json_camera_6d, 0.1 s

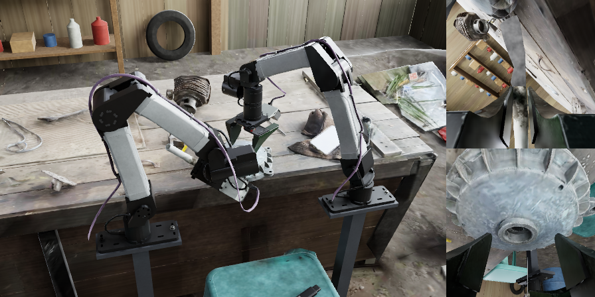R 67 -9 1386, 1 85 53, 71 37 -60, 87. L -64 48 1223, -11 6 99, -50 86 -10, 19. Camera 812, 1 -84 -54
{"right": {"position": [0.067, -0.009, 1.386], "rotation": [0.708, -0.383, 0.593, 0.706, 0.370, -0.604], "gripper": 0.087}, "left": {"position": [-0.064, 0.048, 1.223], "rotation": [0.862, 0.504, 0.062, -0.496, 0.862, -0.104], "gripper": 0.019}}

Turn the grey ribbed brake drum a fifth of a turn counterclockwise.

{"right": {"position": [0.067, -0.005, 1.389], "rotation": [0.708, -0.382, 0.594, 0.706, 0.379, -0.598], "gripper": 0.087}, "left": {"position": [-0.066, 0.042, 1.222], "rotation": [0.866, 0.495, 0.075, -0.490, 0.868, -0.074], "gripper": 0.000}}
